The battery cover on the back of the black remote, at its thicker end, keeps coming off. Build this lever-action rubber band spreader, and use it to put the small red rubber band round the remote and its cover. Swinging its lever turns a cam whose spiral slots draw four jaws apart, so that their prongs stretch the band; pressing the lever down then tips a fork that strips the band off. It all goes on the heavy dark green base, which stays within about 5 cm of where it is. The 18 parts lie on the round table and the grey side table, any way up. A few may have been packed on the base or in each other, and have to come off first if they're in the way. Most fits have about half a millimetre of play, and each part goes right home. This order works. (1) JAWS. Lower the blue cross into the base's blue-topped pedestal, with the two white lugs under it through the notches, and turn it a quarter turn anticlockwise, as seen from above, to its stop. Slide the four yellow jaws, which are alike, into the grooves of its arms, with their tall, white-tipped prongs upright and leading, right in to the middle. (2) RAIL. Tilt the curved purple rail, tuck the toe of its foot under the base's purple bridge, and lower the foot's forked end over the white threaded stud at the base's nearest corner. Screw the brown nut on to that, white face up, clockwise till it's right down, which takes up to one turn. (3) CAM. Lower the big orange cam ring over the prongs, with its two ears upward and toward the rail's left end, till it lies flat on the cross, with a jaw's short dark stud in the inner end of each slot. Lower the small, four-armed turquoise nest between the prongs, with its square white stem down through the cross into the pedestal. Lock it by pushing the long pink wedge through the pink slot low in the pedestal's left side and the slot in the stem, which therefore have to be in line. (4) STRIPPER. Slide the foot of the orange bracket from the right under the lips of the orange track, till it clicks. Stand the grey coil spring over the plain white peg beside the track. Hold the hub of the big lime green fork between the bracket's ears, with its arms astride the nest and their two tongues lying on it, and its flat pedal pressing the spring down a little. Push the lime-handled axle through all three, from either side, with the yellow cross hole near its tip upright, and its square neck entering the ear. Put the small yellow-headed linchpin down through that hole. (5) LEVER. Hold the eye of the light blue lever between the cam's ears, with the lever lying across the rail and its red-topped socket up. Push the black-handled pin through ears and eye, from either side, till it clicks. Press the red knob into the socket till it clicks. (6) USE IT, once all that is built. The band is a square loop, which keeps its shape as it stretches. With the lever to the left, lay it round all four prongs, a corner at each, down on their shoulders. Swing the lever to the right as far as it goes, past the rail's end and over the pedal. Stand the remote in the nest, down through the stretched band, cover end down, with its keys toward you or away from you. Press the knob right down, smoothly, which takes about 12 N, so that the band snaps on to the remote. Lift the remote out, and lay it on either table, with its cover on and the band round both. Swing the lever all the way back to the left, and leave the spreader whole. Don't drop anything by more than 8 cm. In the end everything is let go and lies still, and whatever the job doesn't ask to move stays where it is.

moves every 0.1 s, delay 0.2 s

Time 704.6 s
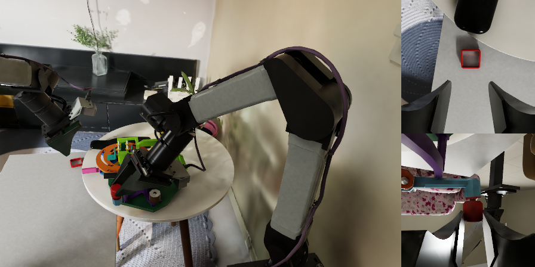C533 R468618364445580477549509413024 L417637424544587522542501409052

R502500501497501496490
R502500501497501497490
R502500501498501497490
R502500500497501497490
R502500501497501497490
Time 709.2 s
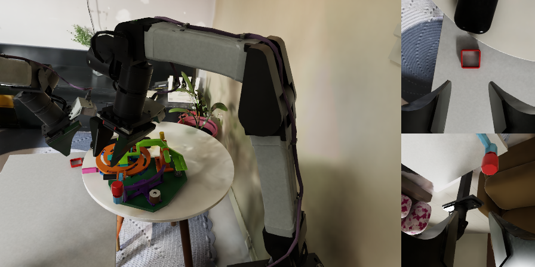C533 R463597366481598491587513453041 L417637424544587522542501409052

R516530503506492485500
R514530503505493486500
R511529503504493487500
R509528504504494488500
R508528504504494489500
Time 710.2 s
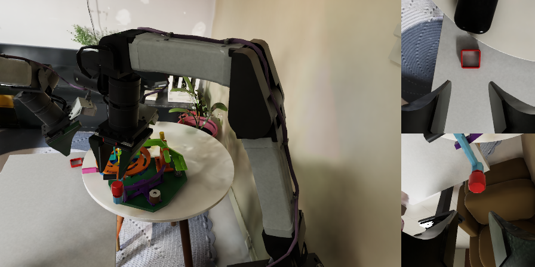C533 R466604365494600497594504467041 L417637424544587522542501409052

R506518505503497492500
R506518505503498492500
R506516504502498493500
R505510502502499495500
R503503501
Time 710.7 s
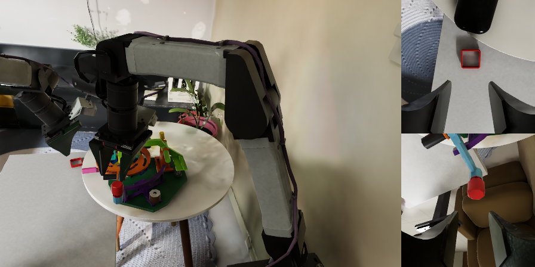C533 R467607366497600498595502468041 L417637424544587522542501409052

hold
hold
hold
hold
R500506500
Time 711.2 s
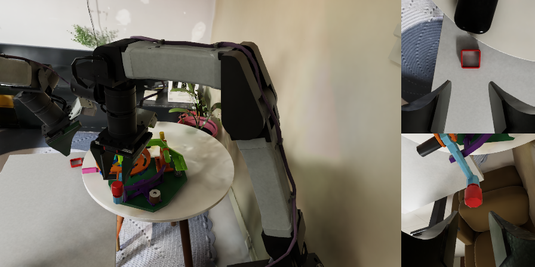C533 R468610366501600500595499470041 L417637424544587522542501409052

R500512500501500500500
R500512500
R498512501
R495509502502500503500
R495510502502500503500
R495505502502500503500
R494504502502500504500
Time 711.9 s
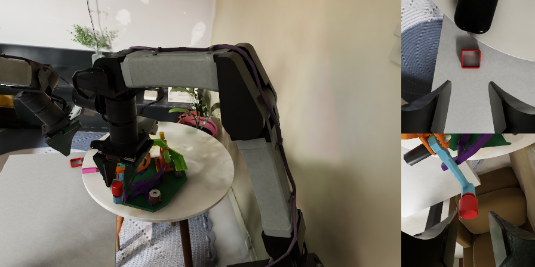C533 R469615366504600499595496470041 L417637424544587522542501409052

R495504503502500504500
R496506502502500503500
R495505502502500503500
R495502502502500504500
R495499502502500503500
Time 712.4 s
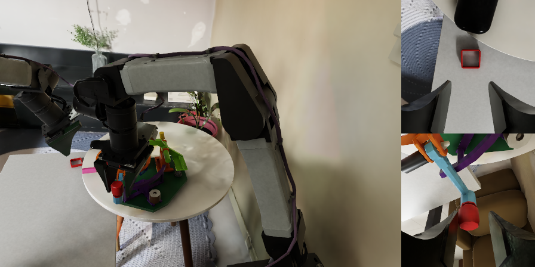C533 R469619366504600500595496470041 L417637424544587522542501409052

R496498502502500503500
R496496502502500503500
R496496502501500503500
R496496502501500503500
R497496501501500503500
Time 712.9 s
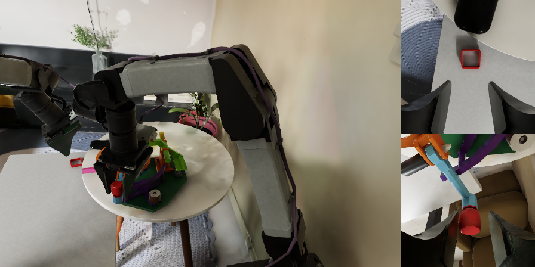C533 R469620366504600501595497470041 L417637424544587522542501409052

R498496501
R499496500
R499495500
R499494500
R500495500
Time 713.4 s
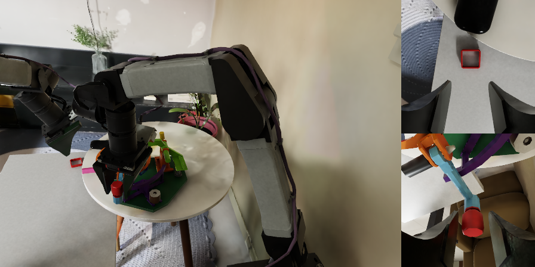C533 R468620366503600501595498470041 L417637424544587522542501409052

R500496500
R500498500
hold
hold
R500500500500500500460
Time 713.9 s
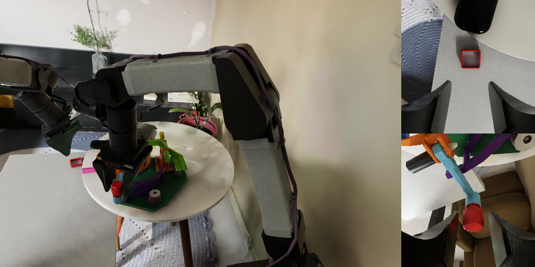C533 R468619366501600502595500470041 L417637424544587522542501409052

R500500500500500500460
R500500500500500500476
R500500500500500500476
R500500500500500500476
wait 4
R500502499501500500490
R500503499503500500490
R501504498505500500490
R501505498506500500490
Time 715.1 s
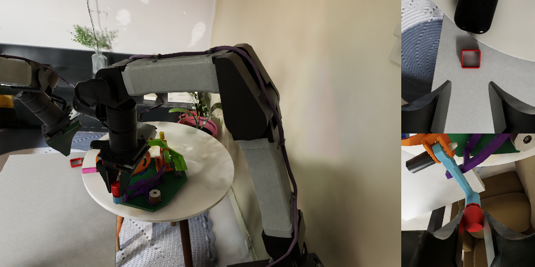C533 R468619366501600502596500470024 L417637424544587522542501409052

R500506498506501500490
R500506499506502501490
R500508499504502500490
R500509500503502500490
R499510500
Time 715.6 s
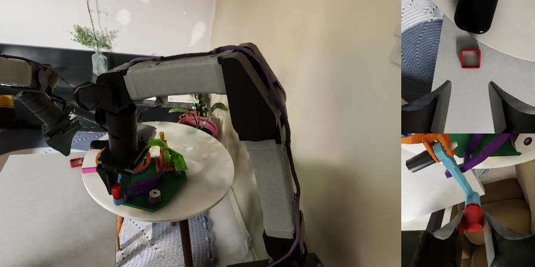C533 R468620366500600509596503473024 L417637424544587522542501409052

R500510500
R500512500500503499490
R500513500500503498490
R500515500500503498490
R500517500500503498490
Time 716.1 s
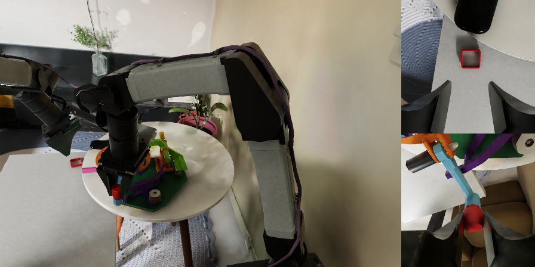C533 R468620366498599511596505473024 L417637424544587522542501409052

R500517500500503498490
R500516500500502498490
R500516500500502497490
R500516500500502497490
R501516500500502497490
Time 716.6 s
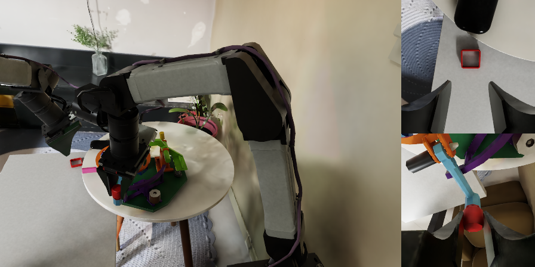C533 R468620366497599511596506473024 L417637424544587522542501409052

R501516500499502496490
R502515499499502496490
R502515500499502496490
R502514500499502496490
R502514500499501496490
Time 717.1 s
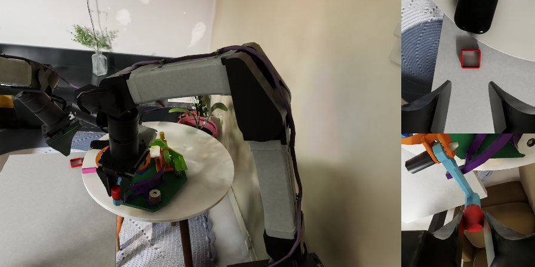C533 R468621365497599512596506472024 L417637424544587522542501409052

R502515500499501496490
R502515500499501496490
R502514500499501496490
R503514500499501496490
R502514500499501496490
R502514500499501496490
R502511500497501496490
R501507500496501496490
R500504501494501496490
R499501502493501496490
R499498501492501497490
R499495501491500497490
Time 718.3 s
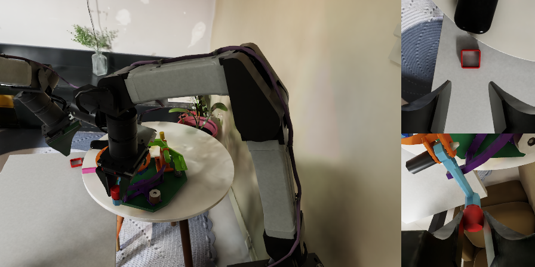C533 R468621365498599511596505472024 L417637424544587522542501409052

R497495501492500498490
R494495500494500499490
R495496500495500499490
R494496500496500500490
R493496500497500500490
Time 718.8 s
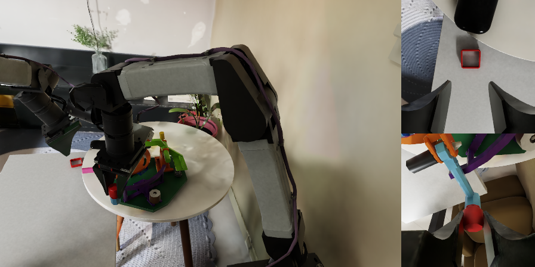C533 R467620366502600506596500471024 L417637424544587522542501409052

R492497500497500501490
R491497500497500501490
R492497500
R492497501
R493497501
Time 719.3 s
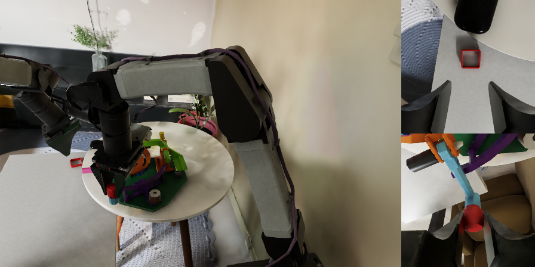C533 R466620366503600504596499471024 L417637424544587522542501409052

R494497501
R494497501
R494497501
R495497501
R497498501
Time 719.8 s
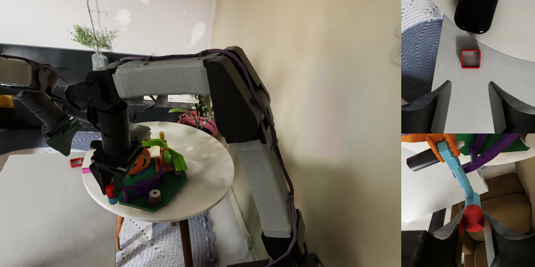C533 R465620366503600504596499471025 L417637424544587522542501409052

R498498500
R499498500
R499498500
R499498500
R499498500
R499498500
R500498500
R500498500
R500498500
hold
R500498500
R502497501
R503496501
R504497501
R503497501
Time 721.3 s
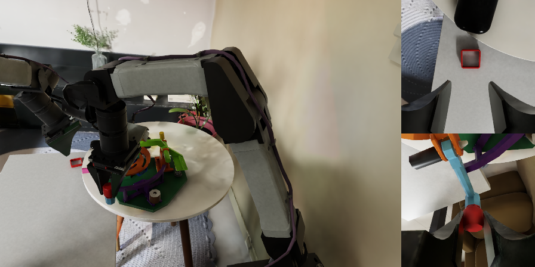C533 R464620366502600503596499471025 L417637424544587522542501409052

R503497501
R504497501
R504497501
R504497501
R503497501
R503497501
R503497501
R503498500
R502498500
hold
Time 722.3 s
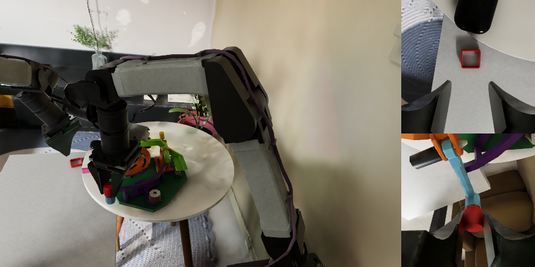C533 R464620366501600502596499471025 L417637424544587522542501409052

hold
R501500500500500500518
R500500500500499500518
R500500499500499500516
R500500500
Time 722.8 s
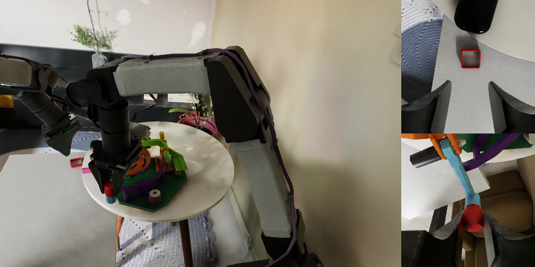C533 R464619366501600502596499471033 L417637424544587522542501409052

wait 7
R500485500 L500513500
R500471499 L500525500
R502456499 L500525499
R507450498 L500520500
R515452495498501496500 L500514501
